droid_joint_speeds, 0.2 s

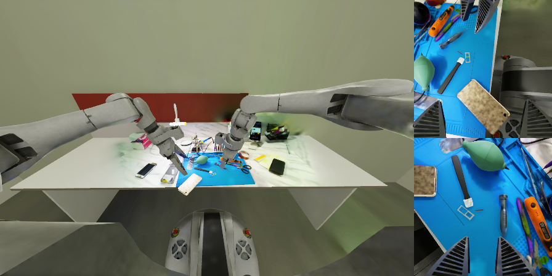R joints 9 -37 -101 -97 101 -66 -19, 304 -73 100, 27 12 -95, 80 -58 15, 42. L joints 26 67 56 -117 -26 54 -67, 236 144 164, 8 -46 -89, -98 -18 0, 119. Base. Camera -236 25 592, 87 1 -50, 1 -100 0

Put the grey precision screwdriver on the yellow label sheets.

[0.00, 0.00, 0.00, 0.00, 0.00, 0.00, 0.00, 0.65, 0.00, 0.00, 0.00, 0.00, 0.00, 0.00, 0.00, 0.01, 0.051, 0.000, -0.01]
